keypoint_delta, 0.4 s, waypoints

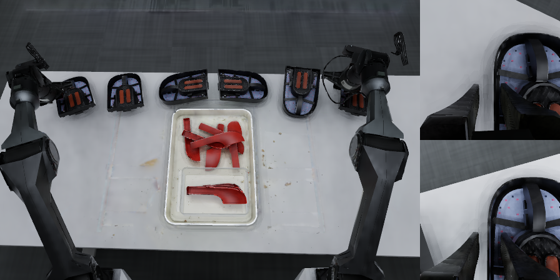R 416 811 576, 8 94 33, 96 2 -29, 25. L -518 810 546, -19 92 35, 91 3 41, 25. Camera 856, -1 90 43, 100 2 0

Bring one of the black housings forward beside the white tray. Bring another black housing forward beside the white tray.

R499499502494498506503499504 L502502503503497507495497504
